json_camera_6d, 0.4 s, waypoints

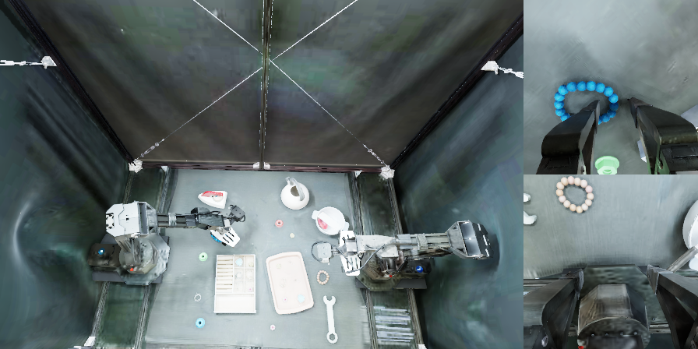R 304 309 1102, -1 44 90, 0 -90 44, 62. L -162 270 1246, -3 45 89, 77 58 -27, 28. Camera 1251, 2 -44 -90
{"right": {"position": [0.304, 0.309, 1.102], "rotation": [-1.000, -0.002, -0.013, -0.004, -0.900, 0.436], "gripper": 0.062}, "left": {"position": [-0.162, 0.270, 1.246], "rotation": [0.633, -0.685, 0.361, 0.774, 0.575, -0.266], "gripper": 0.028}}

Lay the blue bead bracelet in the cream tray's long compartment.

{"right": {"position": [0.303, 0.309, 1.102], "rotation": [-1.000, -0.003, -0.012, -0.002, -0.900, 0.436], "gripper": 0.062}, "left": {"position": [-0.162, 0.269, 1.246], "rotation": [0.633, -0.685, 0.361, 0.774, 0.575, -0.266], "gripper": 0.000}}
